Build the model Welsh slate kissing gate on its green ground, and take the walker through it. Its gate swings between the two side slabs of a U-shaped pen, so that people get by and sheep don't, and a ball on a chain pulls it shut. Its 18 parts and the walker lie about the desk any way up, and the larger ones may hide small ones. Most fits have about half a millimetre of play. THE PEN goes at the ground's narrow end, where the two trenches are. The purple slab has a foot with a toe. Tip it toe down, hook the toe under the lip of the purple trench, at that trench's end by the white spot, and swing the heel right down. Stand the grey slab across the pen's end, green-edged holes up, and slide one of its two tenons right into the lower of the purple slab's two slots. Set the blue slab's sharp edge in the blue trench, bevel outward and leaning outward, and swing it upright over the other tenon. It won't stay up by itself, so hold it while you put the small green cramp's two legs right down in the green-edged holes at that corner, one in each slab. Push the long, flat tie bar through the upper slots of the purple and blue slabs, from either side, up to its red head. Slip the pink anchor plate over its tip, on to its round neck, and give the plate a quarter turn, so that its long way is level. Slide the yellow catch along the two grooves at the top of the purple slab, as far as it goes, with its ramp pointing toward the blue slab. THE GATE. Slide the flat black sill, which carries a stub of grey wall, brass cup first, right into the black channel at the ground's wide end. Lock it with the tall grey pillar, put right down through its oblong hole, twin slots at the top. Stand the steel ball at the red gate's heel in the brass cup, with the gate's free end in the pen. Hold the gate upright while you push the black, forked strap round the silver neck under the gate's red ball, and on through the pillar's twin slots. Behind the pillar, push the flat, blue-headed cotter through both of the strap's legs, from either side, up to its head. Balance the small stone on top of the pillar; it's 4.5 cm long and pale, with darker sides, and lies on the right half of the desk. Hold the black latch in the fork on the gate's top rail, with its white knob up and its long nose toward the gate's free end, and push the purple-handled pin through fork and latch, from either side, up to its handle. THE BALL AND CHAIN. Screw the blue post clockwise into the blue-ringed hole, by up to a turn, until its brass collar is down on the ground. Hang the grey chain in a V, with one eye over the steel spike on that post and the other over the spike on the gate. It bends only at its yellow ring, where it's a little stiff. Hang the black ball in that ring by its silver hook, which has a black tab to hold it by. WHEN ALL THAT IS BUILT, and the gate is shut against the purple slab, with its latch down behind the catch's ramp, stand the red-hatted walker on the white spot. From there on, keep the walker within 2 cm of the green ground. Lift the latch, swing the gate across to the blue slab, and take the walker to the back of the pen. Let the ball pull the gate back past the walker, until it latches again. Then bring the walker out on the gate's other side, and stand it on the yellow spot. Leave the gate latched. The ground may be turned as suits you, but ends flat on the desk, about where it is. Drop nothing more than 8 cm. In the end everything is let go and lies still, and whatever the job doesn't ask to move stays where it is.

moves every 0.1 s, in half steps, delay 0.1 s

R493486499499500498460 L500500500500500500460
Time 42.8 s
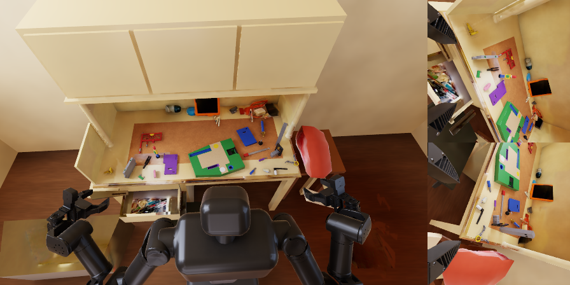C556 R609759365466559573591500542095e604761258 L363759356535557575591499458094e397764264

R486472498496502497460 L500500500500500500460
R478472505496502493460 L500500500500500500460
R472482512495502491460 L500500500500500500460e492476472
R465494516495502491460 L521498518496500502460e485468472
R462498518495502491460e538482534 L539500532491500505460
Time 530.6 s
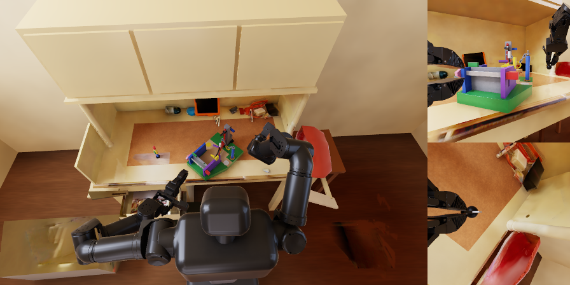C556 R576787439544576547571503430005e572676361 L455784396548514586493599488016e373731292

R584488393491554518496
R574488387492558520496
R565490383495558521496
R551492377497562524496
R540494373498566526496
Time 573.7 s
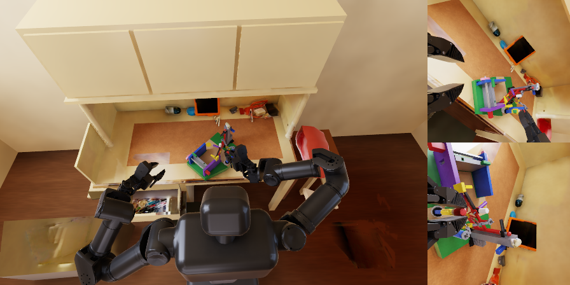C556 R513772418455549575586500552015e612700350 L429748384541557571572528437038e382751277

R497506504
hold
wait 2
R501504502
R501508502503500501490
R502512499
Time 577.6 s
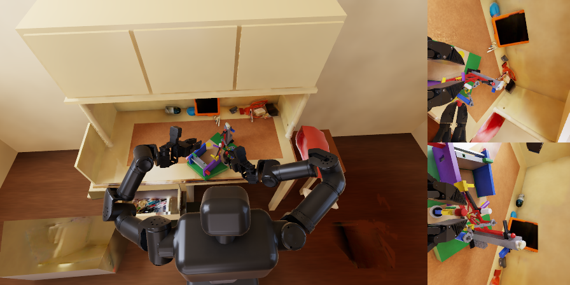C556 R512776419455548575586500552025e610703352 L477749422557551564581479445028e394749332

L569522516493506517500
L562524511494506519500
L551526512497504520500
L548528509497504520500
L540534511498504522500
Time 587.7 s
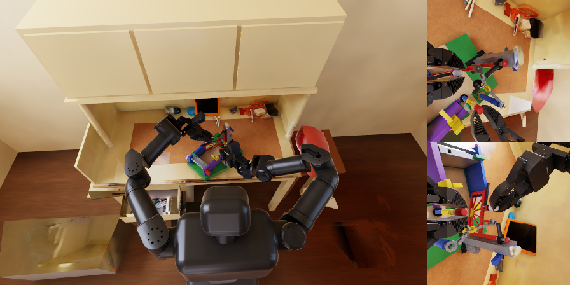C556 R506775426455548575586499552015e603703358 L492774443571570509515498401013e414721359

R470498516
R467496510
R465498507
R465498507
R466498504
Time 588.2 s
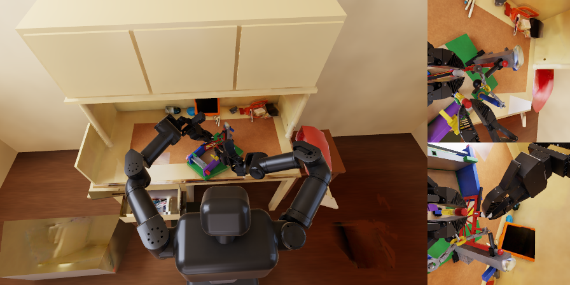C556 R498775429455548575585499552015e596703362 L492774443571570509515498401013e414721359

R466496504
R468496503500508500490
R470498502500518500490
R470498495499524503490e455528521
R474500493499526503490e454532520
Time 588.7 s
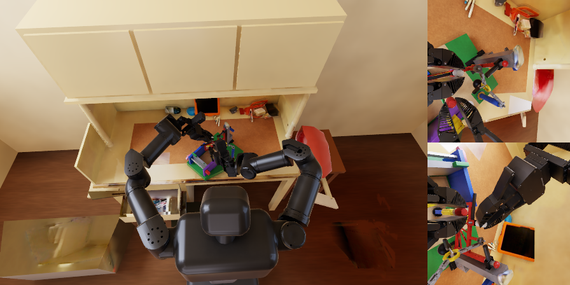C556 R491775430462548579590499544015e587705366 L492774443571570509515498401013e414721359

R474500489499524503490
R469498484500520500490
R471498479500510500490
R472498476
R478500475
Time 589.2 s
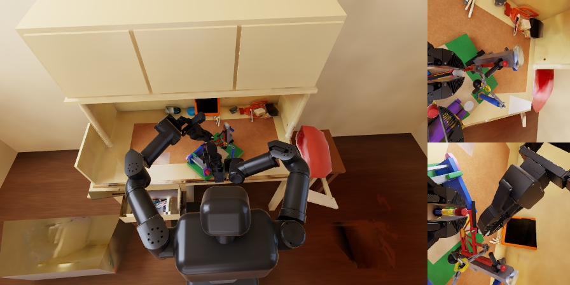C556 R485775426475548584596499528015e576710370 L492774443571570509515498401013e414721359

R476500472
R478498471
R478498471
R484498483
R494500492e500512500
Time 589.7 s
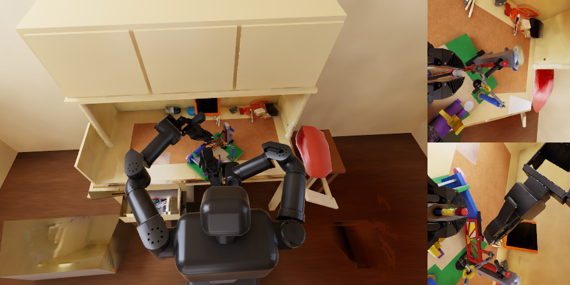C556 R480775420476548584596499528015e572711371 L492774443571570509515498401013e414721359

R500498500e504510500
hold
hold
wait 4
L500500500500500500514
L500500500500500500511
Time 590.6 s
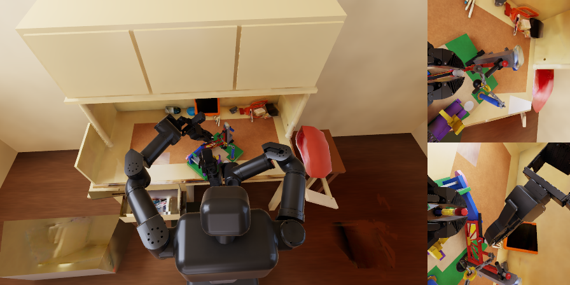C556 R479775419475548584596500529015e572713371 L492774443571570509515498401013e414721359

L502500499500500500509
L504498495
L504498495
L503498496
hold
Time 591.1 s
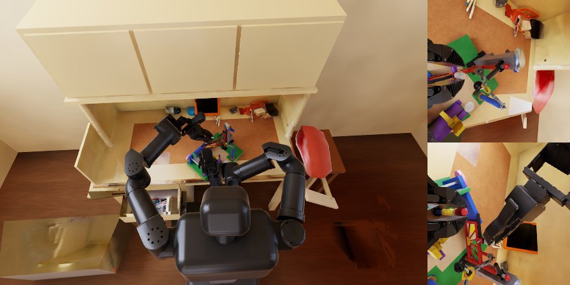C556 R479775419475548584596500529015e572713371 L492774444570570510516498401023e414721359

L492478497
L484458495
L479444499
L479440499
L481448490499500498500
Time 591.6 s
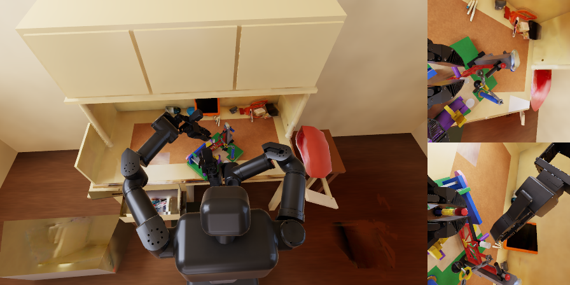C556 R479775419475548584596500529015e572713371 L488767443570571509516497401023e411718358

L481452481
L475462461494500497500
L471466445490498494500e449502468
L464476435488496490500e439512457
L464484426487496489500
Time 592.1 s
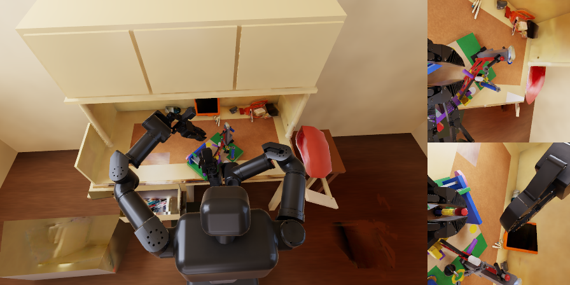C556 R479775419475548584596500529015e572713371 L481758434573568507517491402023e402715352

L449498411480492488500
L441506400476490485500
L429524399472488481500
L426536401469488480500e436536407
L420558420467484476500e450542413
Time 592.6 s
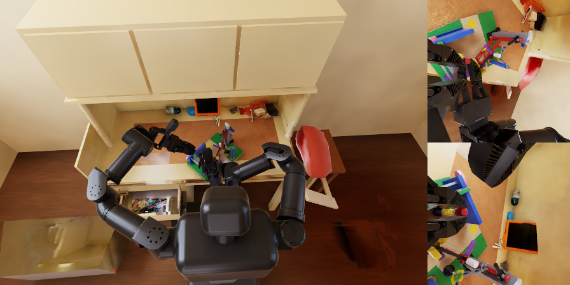C556 R479775419475548584596500529015e572713371 L467759411581558500523469408023e385719335

L420570433466482473500
L424596472464482474500
L430610505467482476500
L456612528475484482500
L474602536480488488500
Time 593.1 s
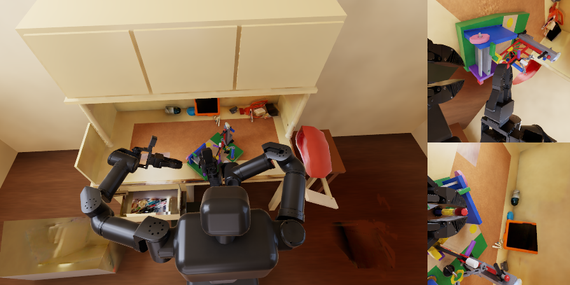C556 R479775419475548584596500529015e572713371 L450776402592540499524442422023e379728323

L498578530489494492500
L506564520495496498500e529544521
L505532509e515528508
L504508503
hold
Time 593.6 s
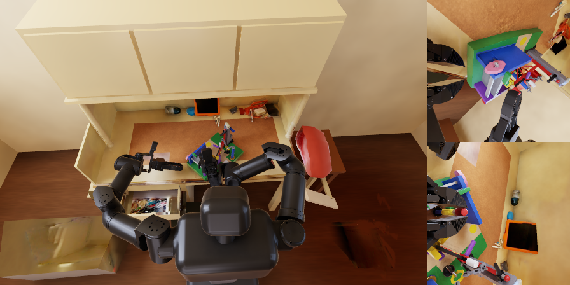C556 R479775419475548584596500529015e572713371 L448794407594534500525433430023e386738330

hold
hold
R504500512
R508500525498502501490
R516500535
R515498537
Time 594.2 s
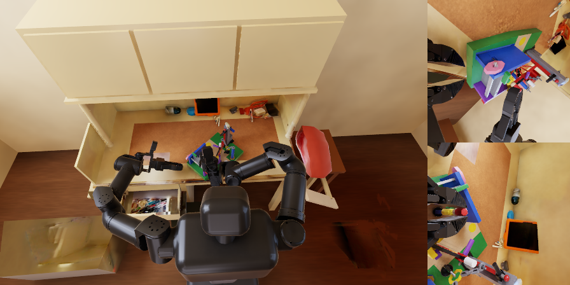C556 R480776422475549584596500528015e573713371 L448794407594534501525433430023e386738330

R517498536
R517498536
R517498536
R517500536
R519500535e514506497
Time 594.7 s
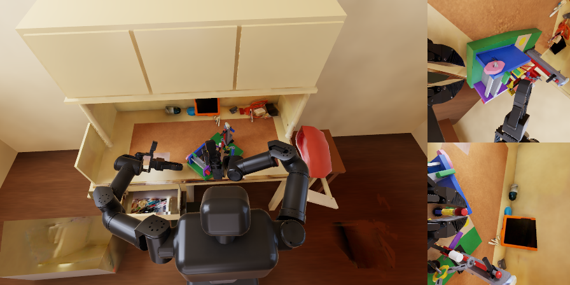C556 R484775431475549584596501528015e576712370 L448794407594534501525433430023e386738330

R519500535e514506497
R514500536
R511500535
R508500537
R504498538
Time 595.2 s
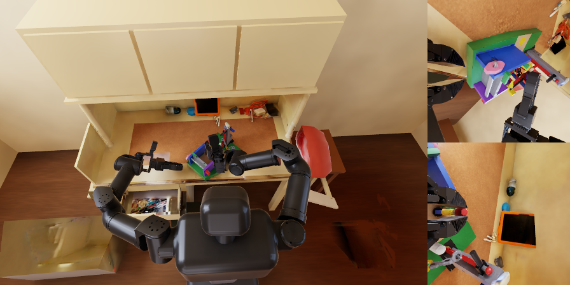C556 R488776440475549584596500528015e578712370 L448794407594534501525433430023e386738330

R497498538500504500490
R490498537500508500490
R487498532500518500490
R491502525500528500490
R489500517500530500490
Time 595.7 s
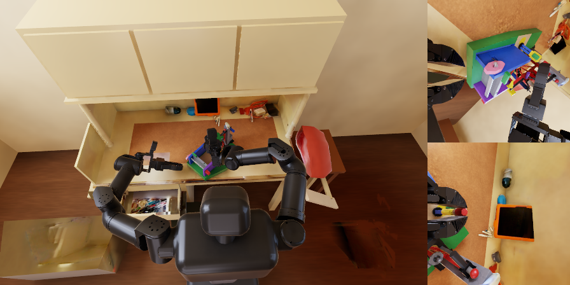C556 R487775449484549586598500518015e572713371 L448794407594534501525433430023e386738330

R490502514500530500490e445536504
R491500509501518502490e469528501
R494504501
hold
hold
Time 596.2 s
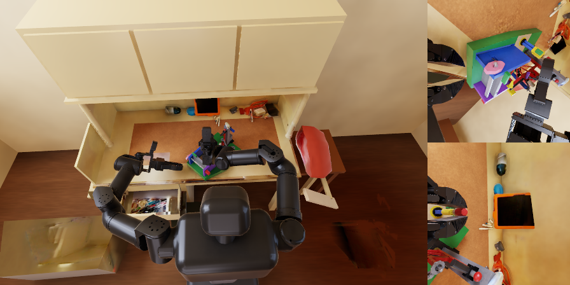C556 R486775452498549587600500502015e563718372 L448794407594534501525433430023e386738330

hold
R500502500
R500504500497500499490
hold
hold
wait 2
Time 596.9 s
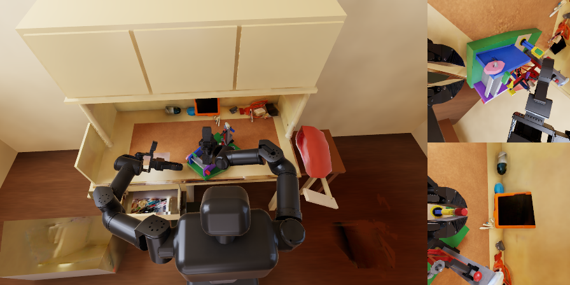C556 R486776452499550587600500501015e563718372 L448794407594534501525433430023e386738330

R497500499500498500516
R497500499500498500516
R500500500500500500514
R502500499500500500506
hold
hold
